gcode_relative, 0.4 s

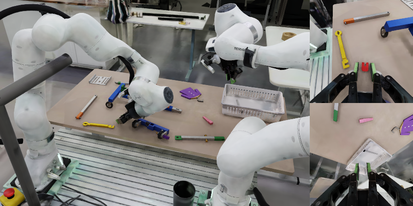R 386 -339 247, 27 -17 -95, 74 66 9, 21. L 249 140 24, 20 74 -64, 96 -27 0, 29. Camera -731 -326 829, 80 24 -55, 29 -96 0

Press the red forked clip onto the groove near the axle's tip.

T1 G91 G1 X0.0 Y0.0 Z0.0 A0.0 B0.0 C0.0 S20.9
T2 G91 G1 X1.1 Y4.4 Z-4.6 A0.0 B0.0 C0.0 S28.5
